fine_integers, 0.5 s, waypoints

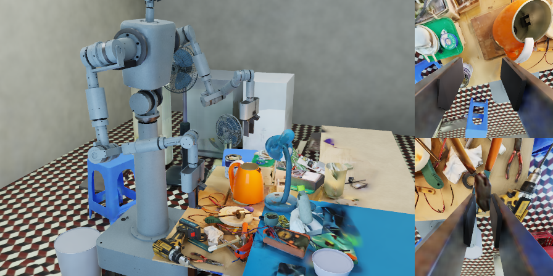R 359 -339 194, 0 0 -100, -4 -100 0, 18. L 449 218 342, 0 1 -100, -21 -98 -1, 48. Camera 913 -1675 1017, -32 88 -34, 94 34 0
35936,-33914,19450,31392,-626,-20,1753,44883,21774,34215,-31146,3273,34,4845

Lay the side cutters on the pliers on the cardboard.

37989,-40635,8153,31284,-3187,-97,0,44734,21252,34143,-31150,3364,-43,4788
